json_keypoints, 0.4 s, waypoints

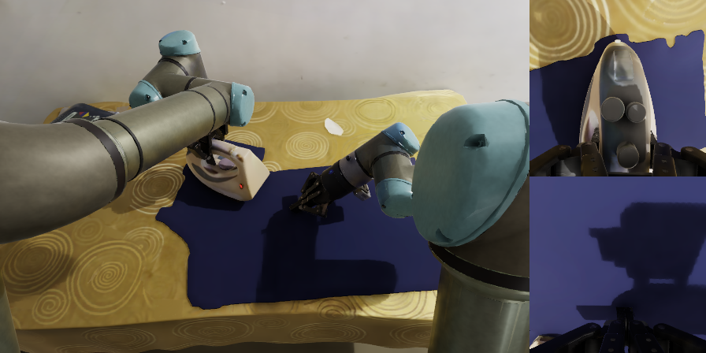R 533 7 20, -6 71 -71, -100 -8 0, 2. L 653 212 94, -3 -8 -100, 89 -46 1, 44. Camera 15 10 775, 63 8 -77, 4 -100 -7
{"right": {"points": [539.5, -78.0, 104.9, 543.7, 7.5, 20.1, 521.8, 5.8, 20.2]}, "left": {"points": [656.9, 221.8, 213.1, 681.4, 197.6, 93.7, 624.5, 227.1, 93.3]}}

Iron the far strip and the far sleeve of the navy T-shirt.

{"right": {"points": [538.4, -78.1, 102.1, 541.6, 7.3, 17.2, 520.3, 5.6, 17.3]}, "left": {"points": [681.9, 215.8, 211.5, 688.5, 200.9, 92.0, 667.1, 211.9, 91.9]}}
